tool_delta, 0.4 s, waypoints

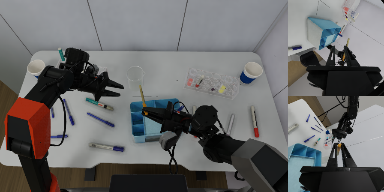R 0 607 256, -96 1 29, 11 -92 37, 11. L -94 648 348, 84 54 6, 47 -77 44, 27. Camera 853, -1 89 45, 100 1 0

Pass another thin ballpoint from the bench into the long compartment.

R498512479491467535489 L525428488532523469506
